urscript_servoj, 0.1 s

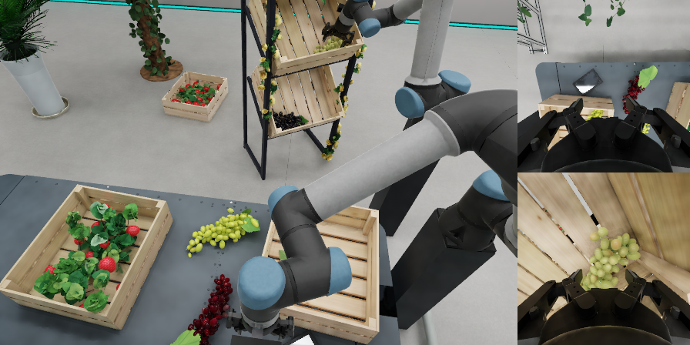R joints -239 -75 120 -161 -89 34, 416 -679 394, 23 -36 -90, -97 0 -25, 85. L joints -156 -54 84 -120 -90 -67, 577 652 343, 0 0 -100, 100 2 0, 85. Camera 549 861 1123, 10 -66 -74, -99 -15 0
servoj([-4.1768, -1.3047, 2.1010, -2.8119, -1.5619, 0.5872]) # right
rq_move(0) # right
servoj([-2.7290, -0.9342, 1.4586, -2.0919, -1.5717, -1.1745]) # left
rq_move(1) # left

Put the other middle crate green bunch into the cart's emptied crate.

servoj([-4.1758, -1.2811, 2.0978, -2.8333, -1.5628, 0.5876]) # right
